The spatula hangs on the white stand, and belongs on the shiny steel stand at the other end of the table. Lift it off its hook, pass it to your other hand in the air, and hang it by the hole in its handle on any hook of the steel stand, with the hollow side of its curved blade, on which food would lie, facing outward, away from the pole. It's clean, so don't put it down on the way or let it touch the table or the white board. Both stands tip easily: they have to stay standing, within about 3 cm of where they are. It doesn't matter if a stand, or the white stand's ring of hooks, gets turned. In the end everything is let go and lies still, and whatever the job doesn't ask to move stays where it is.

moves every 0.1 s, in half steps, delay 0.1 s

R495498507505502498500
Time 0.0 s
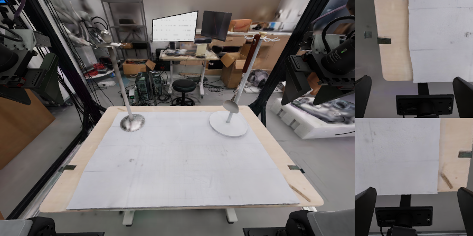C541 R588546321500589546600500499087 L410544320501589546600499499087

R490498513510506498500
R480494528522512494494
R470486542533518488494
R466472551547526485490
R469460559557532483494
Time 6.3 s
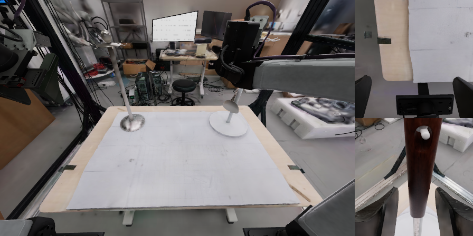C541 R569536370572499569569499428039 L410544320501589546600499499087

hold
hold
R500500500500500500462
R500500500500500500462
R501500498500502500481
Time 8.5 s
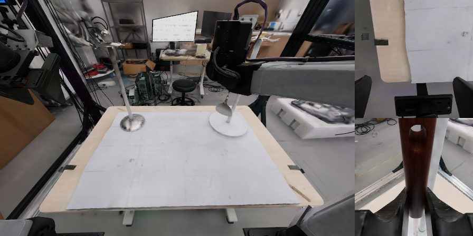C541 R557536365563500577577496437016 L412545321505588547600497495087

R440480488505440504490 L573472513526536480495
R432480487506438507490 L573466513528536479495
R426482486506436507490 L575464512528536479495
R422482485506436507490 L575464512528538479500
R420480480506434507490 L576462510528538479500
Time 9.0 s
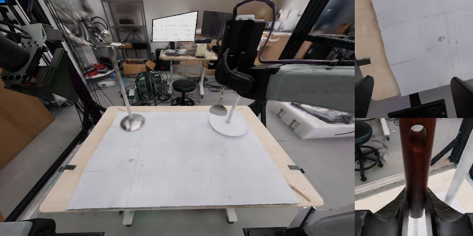C541 R548536365536502593593495464016 L423543323523582552597488478082

R419478475506434507490 L576462510528538479500
R420474469508434508490 L577460508529538477500
R421472465509436510490 L575460507529538477500
R425472462509436510490 L576458506529538477500
R426470458509436510490 L576456504529540477500
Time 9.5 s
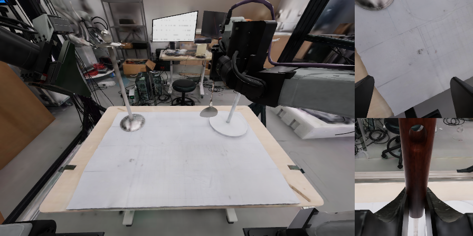C541 R535537364500505600600495501016 L434540325541573555589481459082

R428468455509436510490 L577456502531540478494
R431466452509436510490 L575454501532540476494
R435464447509438510490 L576454499532540476495
R435464443509436510490 L574450498532540476500
R437462437509436510490 L575450497532540476500
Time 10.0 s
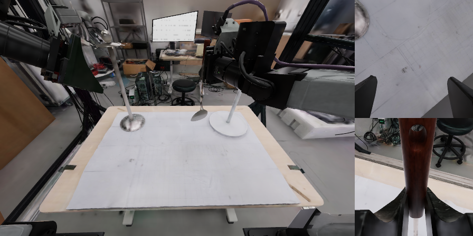C541 R522538360464507593593498536016 L445537326559561552577476441075

R439462433511436511490 L574448494532540476500
R441462428511436511490 L575448492532542474500
R443460424511436511490 L574446490532542474500
R446458421511436511490 L572446489534542475500
R447458419511436511490 L573444487534542475500
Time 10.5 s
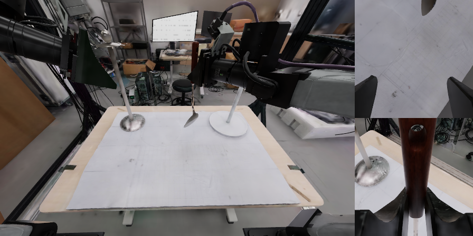C541 R511539353434508574575501567016 L456533327575548545561475425075

R450458416511436511490 L572444484534542475500
R454458418511436511490 L572444484534542475500
R458458418511436511490 L570444484532544474500
R460460420511436511490 L568446483530544474500
R461460421511436511490 L568448483530544474500
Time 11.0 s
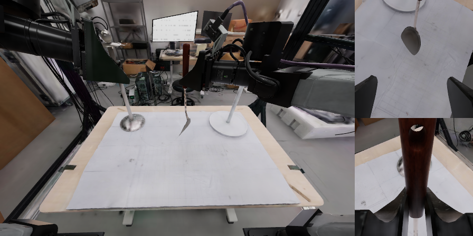C541 R503538341411507546546505588016 L468528326588532534541481411075

R463460422511436511490 L567458485529544473500
R470458422513438510490 L567462485526544474500
R474458422513438510490 L566462486524544473500
R480458433513448510490 L568464487521540476494
R484464444513458510490 L571466486520536478494
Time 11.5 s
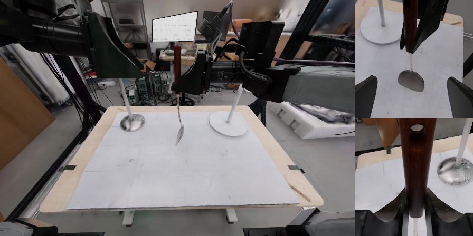C541 R496537330401504513513507599016 L479523325597516517519491402074

R491470459511472509490 L573472487515528485491
R494470472512480507490 L567478491511520489494
R497470481512488507490 L556484495508512492500
R498472484510490506490 L546484500505506493490
R497474486510492506490 L540482504504502495490
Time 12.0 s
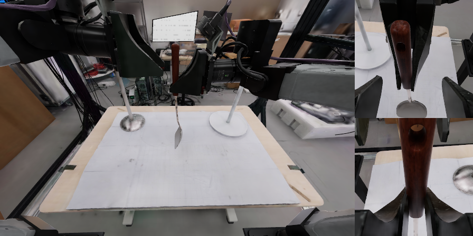C541 R495536326400503501501507600016 L492521323600508503504496400062

R496474488510494506490 L534486508503500497494
R498476490508496506490 L528486510
R500482494507498505490 L526482511506496496500
R500488494 L521476507508496497500
R500492494 L521474507509498495495
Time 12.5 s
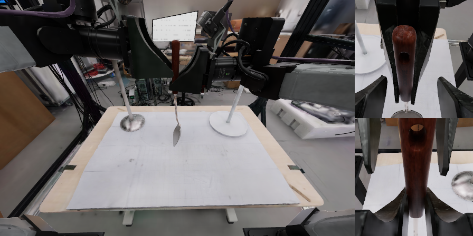C541 R495534325400500498498502600016 L497522323600509502502495400054

R502496496 L523476507506498496495
R502498496 L520476508506498496500
R502498496 L517476507506498496500
R502498496 L510474506506498496500
R502498496 L508474506509498495500
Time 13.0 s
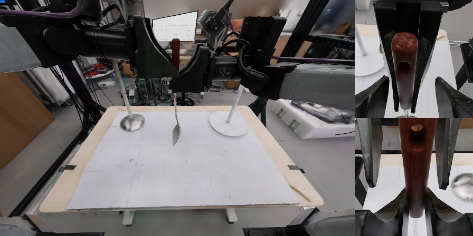C541 R495534325400500498498502600016 L499522323600509502503495400049

L508474506509500495500
L509476504506500496500
L507480503506500496500
L504488502
L502496501
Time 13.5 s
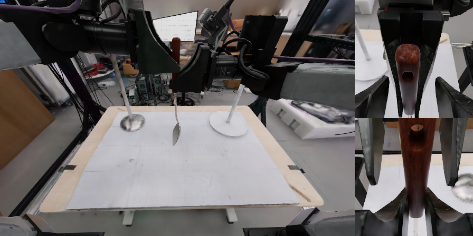C541 R495533325400500498498502600016 L500520323600507503503498400049

R500504500
R499506502
R500506500
R500506500
R500506500
R500506500
R500506500
R500504500
R500504500
R500504500
R500504500
R500504500
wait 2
L498500499499500502460
L500500500500500500460
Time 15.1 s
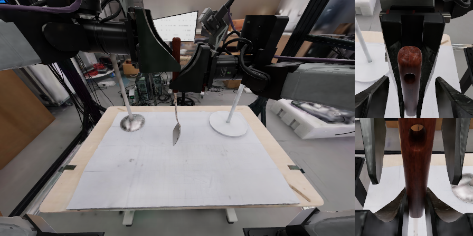C541 R495533325400500498498502600016 L501519323600506503503498400041

L498500499500500500468
L498500499499500502484
L498500499500500500484
L498500499499500502484
hold
hold
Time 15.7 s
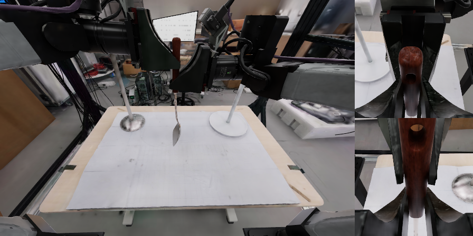C541 R495533325400500498498502600016 L501519324600506503503499400017

hold
hold
hold
R500502500500500500529
R500502500500500500529
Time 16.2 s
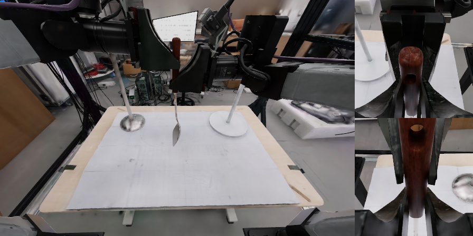C541 R495533324400500497497502600016 L501519323600507503503498400017

R499502502500500500524
L502496501
L502494501
L502494501
L502494501
R510502502500504500500 L488494502503496497490
R521502502500506500500 L475494503503490497490
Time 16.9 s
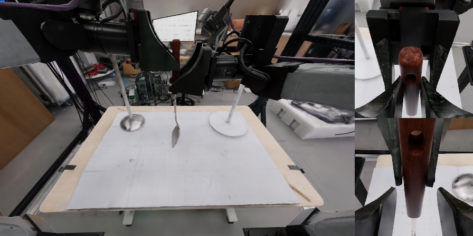C541 R495533324400500497497502600043 L500520323600508503503497400017

R541500500500516500508 L446496506503478497490
R557494498502522501508 L421496508503468497490
R556492502502524501505 L420490504503468497490
R556494500500528500500 L422480506506468496490
R555502497496532498500 L421488513506466496490
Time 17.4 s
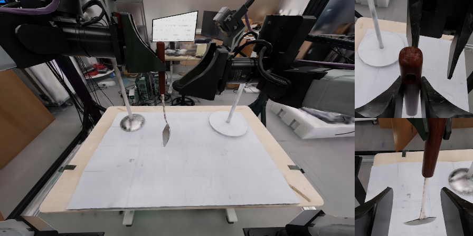C541 R502532321400499504504500600051 L491521326598508517517497402017

R555510497494534498500 L423500518501466498490
R558508496494536498500 L418502524501462498490
R558508496496538498500 L416498524503462499490
R555512499494536498500 L418500520501464498490
R543512505494530498500 L416500519501464498490
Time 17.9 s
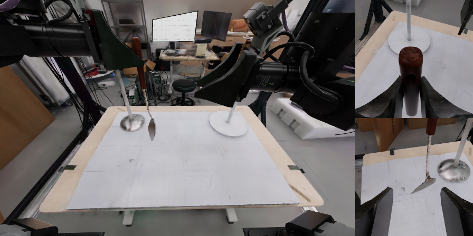C541 R512531316402498521521499598051 L475520332592508539539499408017

R534512512493524497500 L414504518499464497490
R526516515493520497500 L420506516499466497490
R519518517493516497500 L417506517499464497490
R515514517494514498500 L417504517501464498490
R510510517494510498500 L418504516501464498490
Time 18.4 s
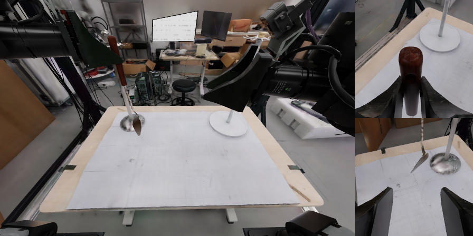C541 R517531314405499530530500595051 L459520338580508559559499419017

R510510517496510498500 L416504515501462498490
R508508516496508498500 L414504514501462498490
R508506516498508499500 L417502513502464496490
R507506514498506499500 L414502514503464497490
R505504509 L421502513503466497490
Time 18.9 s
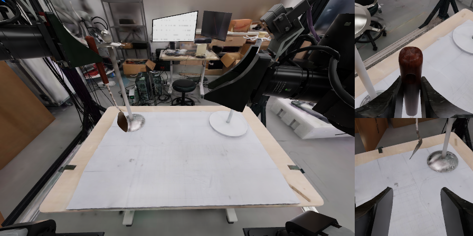C541 R518532315406499533533501594051 L443521343564509576576498436017

R502504505 L428498511505468498490
R499504502 L443492507507474499490
R499504502 L453490509507478499490
R499504502 L462490508509482499490
L468490510507484499490
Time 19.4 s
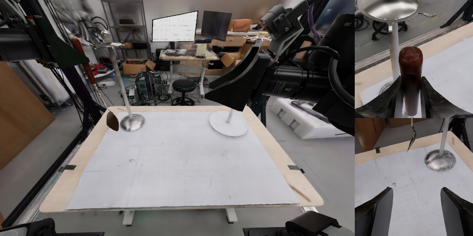C541 R518532316406500534534501594051 L431523346551510586586497449017

L471490512507486499490
L473492513506486500490
L473492513506486500490
L478492510507490499490
L481490514507492499490
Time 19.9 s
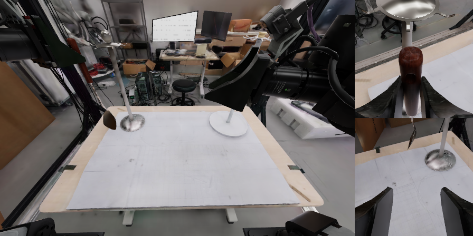C541 R518532316406500534534502594051 L427523348545510589589497455017

L486490518509492499490
L490490520507494499490
L492486514509494499490
L492482508509496499490
L495478502511496500490
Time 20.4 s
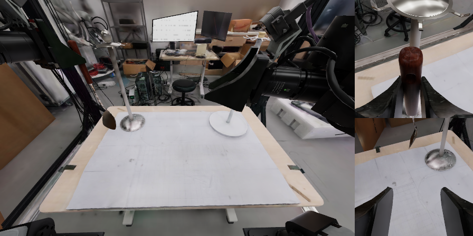C541 R518533316406500534534502594051 L425525350542511590591497458017

L497478503511498500490
L497478503511498500490
L497480501509498499490
L498486499506498500490
L499494497
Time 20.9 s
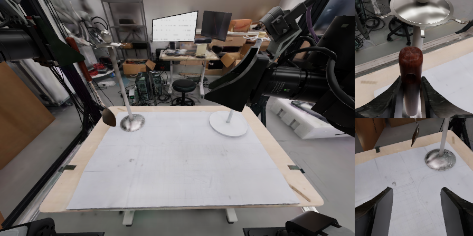C541 R518533316406500535535502594051 L425523351541508591591498459017

L499498497
hold
L500502496
L502502496
L502502496
L502502496
L508506501
L516510509
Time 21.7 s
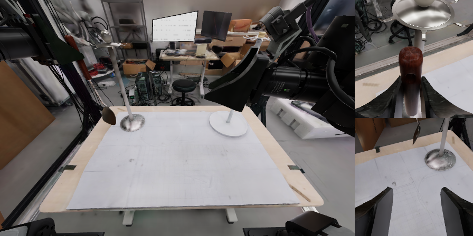C541 R518533316406500535535502594051 L425522351541507591591499459017

L522514516
L525514519498504499490
L519514521
L516516524
L515520526
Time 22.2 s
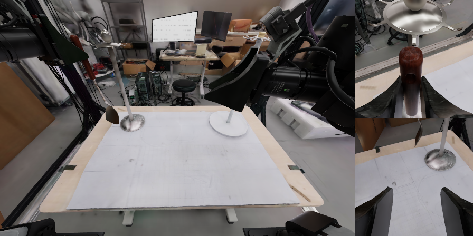C541 R518533316406500535535502594051 L428522352541506591591500459017

L513522527
L510522528
L509520530
L508518527
L506516522
